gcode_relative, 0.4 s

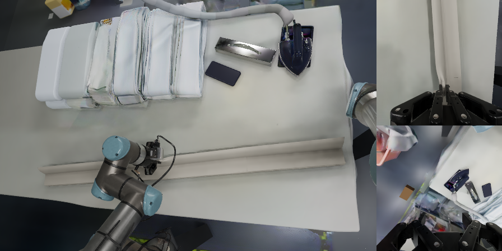R 380 -573 436, 49 2 -87, -3 100 0, 87. L 328 324 116, 0 0 -100, -88 47 0, 9. Camera 0 5 1058, 38 13 -92, -45 -84 -31

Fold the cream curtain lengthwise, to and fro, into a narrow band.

T1 G91 G1 X0.0 Y0.0 Z0.0 A0.0 B0.0 C0.0 S87.5
T2 G91 G1 X-11.1 Y5.9 Z-8.1 A0.0 B0.0 C0.0 S0.0
